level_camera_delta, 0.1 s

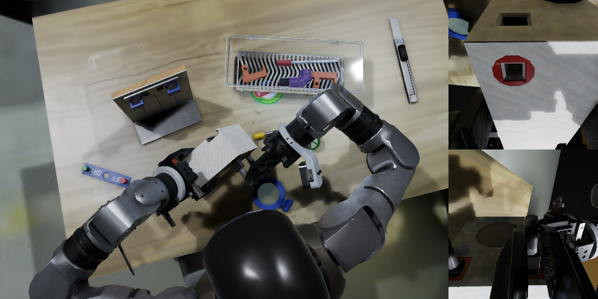R 48 770 83, -68 44 -58, -34 -90 -28, 10. L -39 802 105, 55 72 42, -61 0 79, 60. Camera 931, 0 99 17, 100 0 0

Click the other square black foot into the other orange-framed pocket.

R498500502500500500490 L500500500500500500459
